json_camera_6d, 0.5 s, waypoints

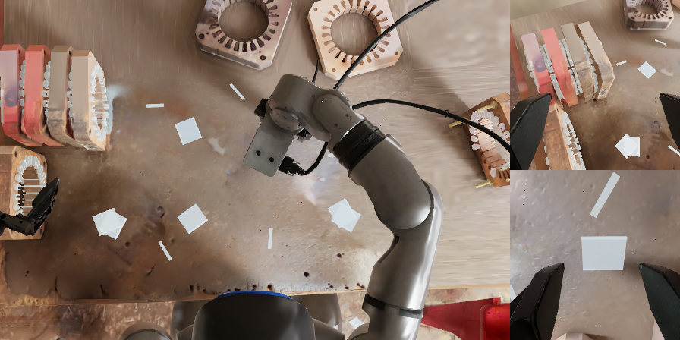R 45 -68 846, -2 13 99, -89 -46 5, 55. L -274 3 635, 28 -66 70, 94 35 -5, 82. Camera 863, 2 -12 -99
{"right": {"position": [0.045, -0.068, 0.846], "rotation": [-0.460, 0.879, -0.126, -0.888, -0.458, 0.045], "gripper": 0.055}, "left": {"position": [-0.274, 0.003, 0.635], "rotation": [0.208, -0.671, -0.712, 0.937, 0.345, -0.052], "gripper": 0.082}}

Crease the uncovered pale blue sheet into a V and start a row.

{"right": {"position": [0.048, -0.067, 0.868], "rotation": [-0.452, 0.883, -0.124, -0.892, -0.450, 0.044], "gripper": 0.056}, "left": {"position": [-0.274, 0.003, 0.635], "rotation": [0.208, -0.671, -0.712, 0.937, 0.345, -0.052], "gripper": 0.082}}
